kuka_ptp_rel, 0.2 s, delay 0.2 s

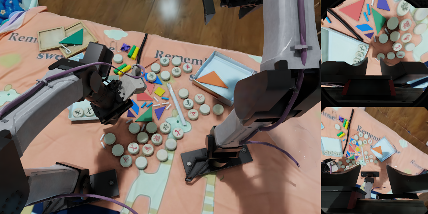R joints -11 86 111 -88 -4 -9, 276 -253 319, 45 -2 -89, -2 -100 1, 87. L joints -30 76 47 -50 14 42, 187 78 83, 5 -32 -95, -96 -28 4, 40. Camera -123 4 716, 43 -11 -90, -24 -97 0

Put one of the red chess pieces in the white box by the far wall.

L: PTP_REL {A1 -9.32, A2 -2.22, A3 -2.62, A4 2.94, A5 -5.84, A6 -16.15}
L: GRIP(39.8)
